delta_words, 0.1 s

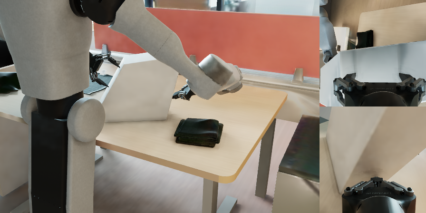R 42 516 1365, -75 45 49, 38 -33 87, 0. L -197 418 1346, 79 53 -31, -53 84 10, 102. Camera 594, 0 38 93, 100 1 0

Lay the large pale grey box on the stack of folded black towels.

R left 25 up 14 away 6 tipaway 2 ccw 3 tipleft 2 L right 8 up 8 away 4 tipright 2
